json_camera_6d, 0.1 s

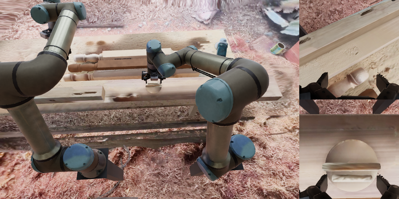R 25 -112 1109, 1 49 87, -100 3 -1, 88. L -529 -253 1019, -18 76 62, -88 -41 24, 88. Camera 1017, -2 -48 -88
{"right": {"position": [0.025, -0.112, 1.109], "rotation": [0.035, 0.871, -0.490, -0.999, 0.033, -0.012], "gripper": 0.088}, "left": {"position": [-0.529, -0.253, 1.019], "rotation": [-0.438, 0.500, -0.747, -0.880, -0.407, 0.243], "gripper": 0.088}}

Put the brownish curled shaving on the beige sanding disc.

{"right": {"position": [0.024, -0.121, 1.094], "rotation": [0.035, 0.872, -0.489, -0.999, 0.033, -0.012], "gripper": 0.087}, "left": {"position": [-0.529, -0.253, 1.019], "rotation": [-0.437, 0.501, -0.747, -0.881, -0.406, 0.243], "gripper": 0.087}}
